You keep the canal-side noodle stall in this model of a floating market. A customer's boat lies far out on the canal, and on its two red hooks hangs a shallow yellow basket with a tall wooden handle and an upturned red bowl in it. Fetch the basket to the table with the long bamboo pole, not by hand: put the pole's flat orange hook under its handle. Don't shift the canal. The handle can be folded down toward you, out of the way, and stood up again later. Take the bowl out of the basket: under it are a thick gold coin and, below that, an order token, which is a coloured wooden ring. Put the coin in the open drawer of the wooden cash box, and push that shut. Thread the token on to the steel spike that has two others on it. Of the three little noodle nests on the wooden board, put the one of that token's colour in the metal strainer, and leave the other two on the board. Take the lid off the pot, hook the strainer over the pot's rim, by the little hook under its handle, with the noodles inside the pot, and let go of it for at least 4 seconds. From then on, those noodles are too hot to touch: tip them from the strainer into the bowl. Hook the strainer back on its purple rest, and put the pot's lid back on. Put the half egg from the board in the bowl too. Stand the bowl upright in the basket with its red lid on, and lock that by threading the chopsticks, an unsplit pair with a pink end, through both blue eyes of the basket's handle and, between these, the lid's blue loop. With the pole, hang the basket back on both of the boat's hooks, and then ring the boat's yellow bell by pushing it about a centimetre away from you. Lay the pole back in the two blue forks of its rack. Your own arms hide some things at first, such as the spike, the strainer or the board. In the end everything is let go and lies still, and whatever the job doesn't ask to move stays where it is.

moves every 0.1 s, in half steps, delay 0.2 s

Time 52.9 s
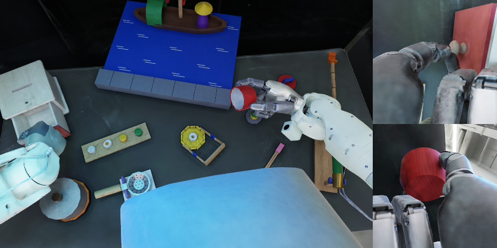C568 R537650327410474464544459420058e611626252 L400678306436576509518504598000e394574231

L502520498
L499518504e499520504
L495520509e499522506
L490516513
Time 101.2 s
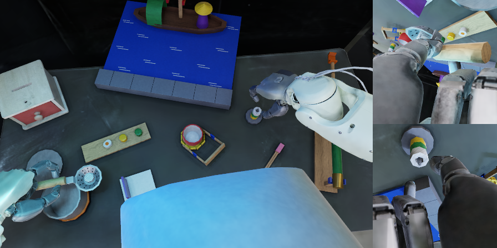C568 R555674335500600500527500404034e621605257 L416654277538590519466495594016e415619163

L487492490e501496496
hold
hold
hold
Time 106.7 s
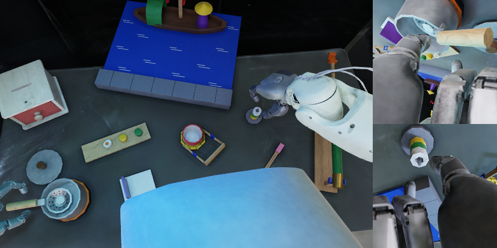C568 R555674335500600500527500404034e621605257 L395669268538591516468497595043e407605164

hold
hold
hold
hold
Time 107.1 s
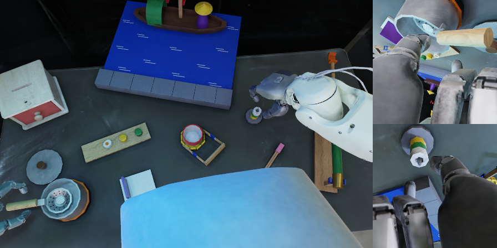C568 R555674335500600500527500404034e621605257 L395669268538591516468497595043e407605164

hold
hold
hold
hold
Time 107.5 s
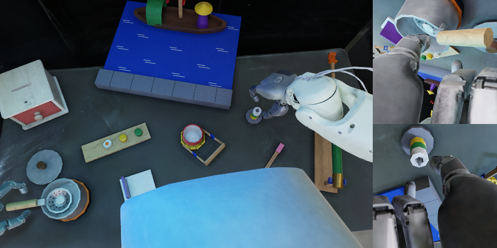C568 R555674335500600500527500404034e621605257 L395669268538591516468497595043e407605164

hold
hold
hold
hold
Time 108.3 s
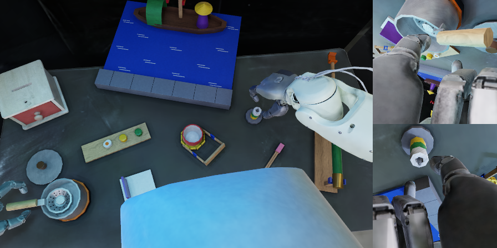C568 R555674335500600500527500404034e621605257 L395669268539591516468497595043e407605164

hold
hold
hold
hold
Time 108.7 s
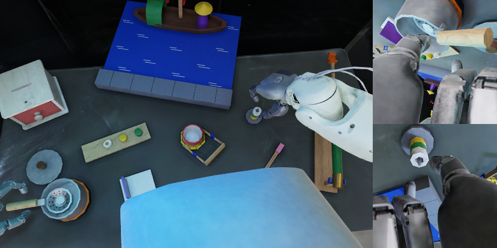C568 R555674335500600500527500404034e621605257 L395669268539591516468497595043e407605164

hold
hold
hold
L500512500501506504493
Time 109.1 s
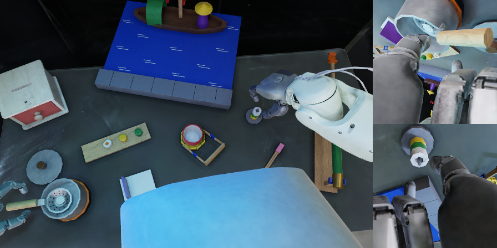C568 R555674335500600500527500404034e621605257 L395669268539591516468497595043e406605164

L500524498503510510493
L502526498503510510500
L502518500501506506500
L500510502e489486509
L500508502e489484509
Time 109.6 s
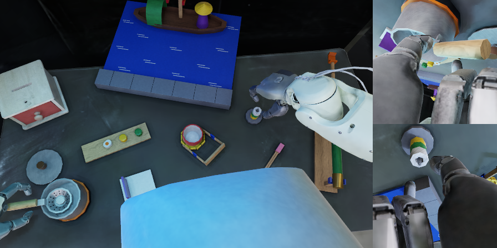C568 R555674335500600500527500404034e621605257 L396673268534593515474494596039e405605165

L500506498500502500463
L498502500500500500463
L500500500500500500487
L500500500500500502487
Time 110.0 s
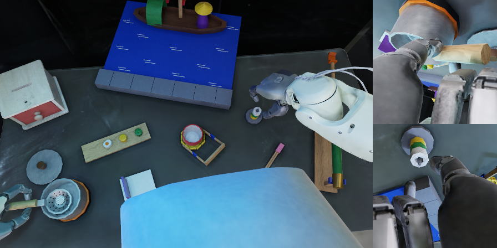C568 R555674335500600500527500404034e621605257 L396674268534593515474494596015e404603166

L500500500500500502487
L506452501
L514404502
L510420501
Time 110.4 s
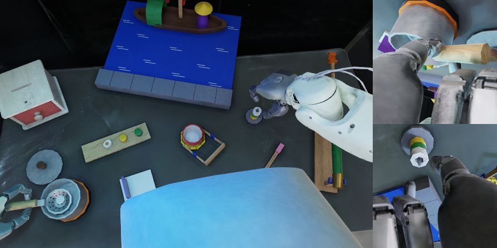C568 R555674335500600500527500404034e621605257 L396670268533593515474494596015e405603165

L502452498
L500476498
L500494500e504510499
Le504510501
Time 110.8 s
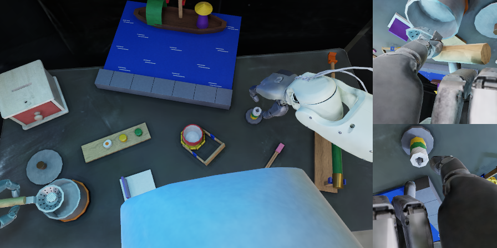C568 R555674335500600500527500404034e621605257 L397658268533593515474494596015e407601161

hold
hold
hold
hold
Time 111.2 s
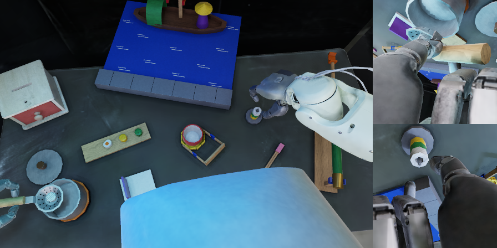C568 R555674335500600500527500404034e621605257 L398658268533593515474494596015e407603162

L502500502e500502502
L507504507501500496490e499506504
L516508514503500494490e499512506
L526510521505500493490e499518510
L532512530505500491490e498524514
L540512537505498491490e498530518
L549512542507498489490e497532520
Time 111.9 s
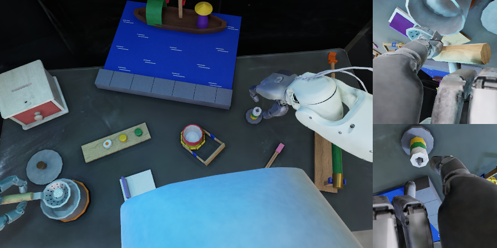C568 R555674335500600500527500404034e621605257 L403660272538591517474493596015e407606164

L558514548508500487490e497536526
L564512552508502485490e496538534
L572508555508504485490e495538538
L577504558506504487490e495538542
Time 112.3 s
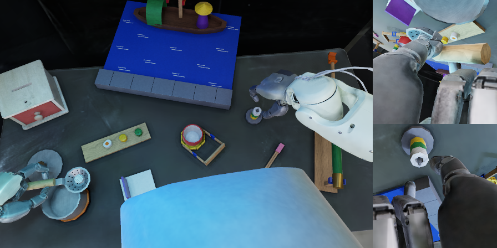C568 R555674335500600500527500404034e621605257 L415664282547586521473491596015e406613169

L583500559506504487490e494536546
L589496558506506487490e494534550
L594494556506506487490e495532554
L596490552503508488490e495528558
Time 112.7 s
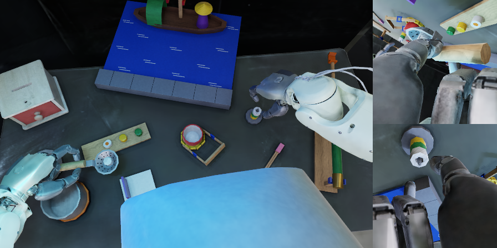C568 R555674335500600500527500404034e621605257 L433665294556580523475490596015e405621179

L599488549503508490490e492522562
L597486543503510492490e492518562
L594486536501510496490e494514564
L589486531500510498490e492508563
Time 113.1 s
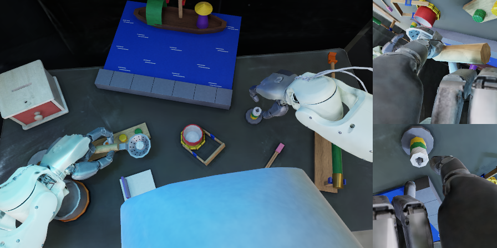C568 R555674335500600500527500404034e621605257 L454664304564575520481490598015e404626191

L584488523500510500490e492502563
L576492518499510504490e492496562
L571494513499510506490e492492560
L562498508499508508490e493486558
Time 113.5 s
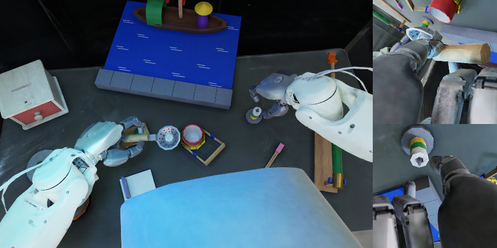C568 R555674335500600500527500404034e621605257 L475662309564575514489492599015e402626206

L550502504499506510490e491482553
L540504503499506510490e494480550
L532506500497506512490e494478546
L524510499496504514490e495476542
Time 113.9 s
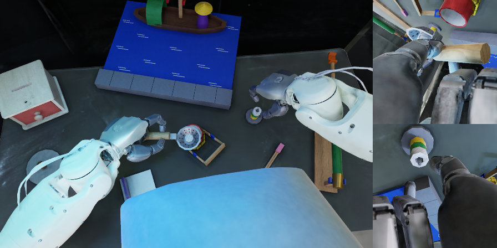C568 R555674335500600500527500404034e621605257 L484663310560579510494492600015e401624216

L514512498498502514490e493476535
L508512499498500514490e494474531
L502512498498500512490e495476528
L498510498500500512490e495478522
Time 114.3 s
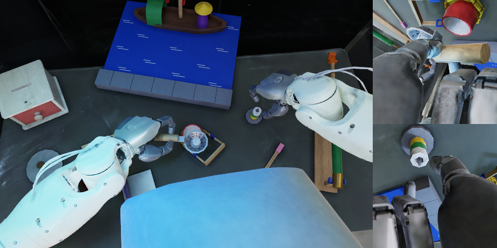C568 R555674335500600500527500404034e621605257 L488666309551586506497495600015e400619224

L494510499498500512490e496480520
L494508499499500508490e496482516
L492508501499498508490e497486512
L494506501499498506490e499490508
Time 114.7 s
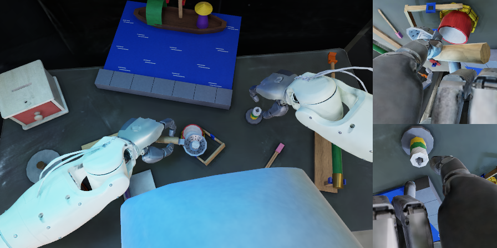C568 R555674335500600500527500404034e621605257 L487669308545589505497495600015e399615228

Le499494504
Le500496502
hold
hold
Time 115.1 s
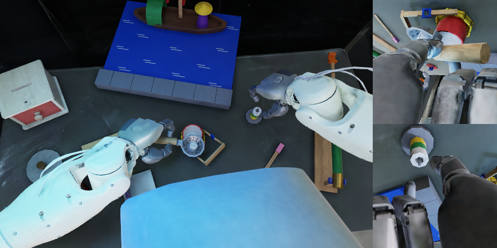C568 R555674335500600500527500404034e621605257 L487670308542590505497496600015e399613230

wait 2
L502498500486490500490
L504496501471482502490
L508494501469480502490
L508494501470480500490
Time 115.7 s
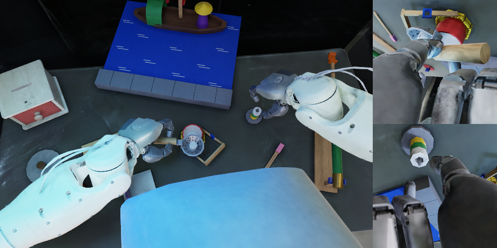C568 R555674335500600500527500404034e621605257 L487669308541591497487509599015e400610234

L508496501468480500490
L503490508469478502490e529308619
L486494514463472503490e535342591
L475494519461468503490e537386561
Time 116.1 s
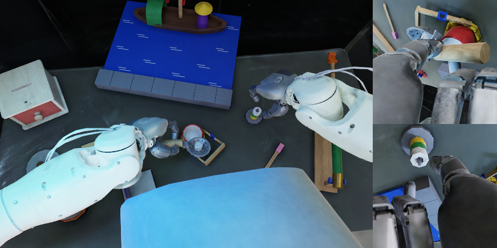C568 R555674335500600500527500404034e621605257 L492669306545587483481529594015e403600244

L492490517470476496490
L503500504471482492490
L504504502469482490490
L501502504469482490490
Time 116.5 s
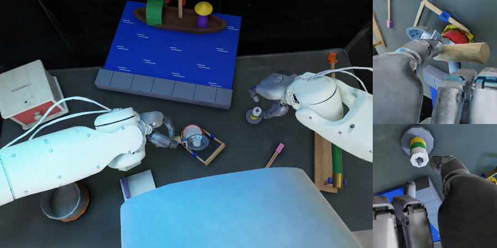C568 R555674335500600500527500404034e621605257 L489669308552580469464553577015e408584255

L502504502469480488490e518484516
L502504502469480488490e518488516
L501504504471482486490
L501506504472482484490
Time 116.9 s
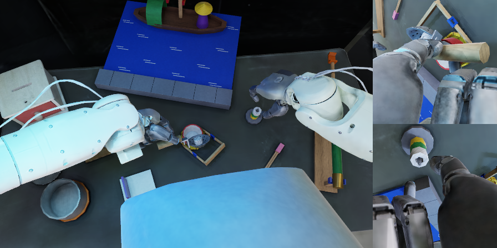C568 R555674335500600500527500404034e621605257 L489670308564566461460572556015e411582258

L500506502472482484490e513500510
L500506500472480482490e515494512
L500504502474480481490
L498506502474482481490
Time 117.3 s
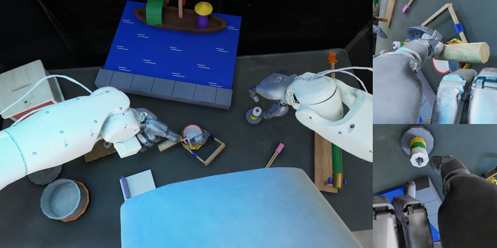C568 R555674335500600500527500404034e621605257 L490671309577548459463587533015e413584260

L498508500474482481490
L498508498474480479490e511504509
L498508498476482479490e513498510
L500504502482484480490
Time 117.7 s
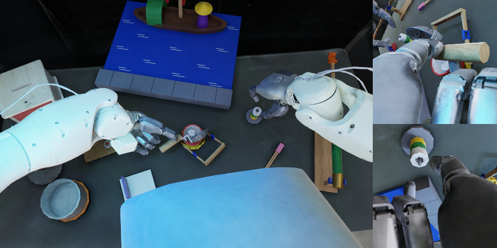C568 R555674335500600500527500404034e621605257 L489673308589527463475596509015e413587260

L500506498486488486490
L498508500486488486490e509502507
L498508500484486482490e513504510
L500504500491492489490
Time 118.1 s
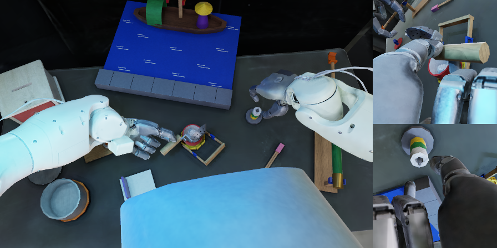C568 R555674335500600500527500404034e621605257 L489675308595511471487599495015e415589261

hold
hold
hold
hold
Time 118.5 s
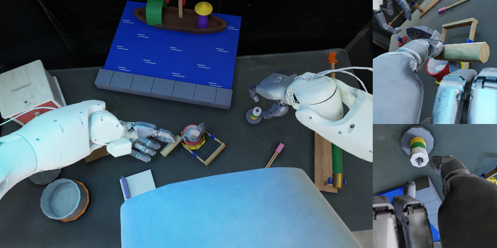C568 R555674335500600500527500404034e621605257 L490675308596506474492599491015e415588261

L500468500
L500440500
L498460502
L498490502e504484502
Le507490507
hold
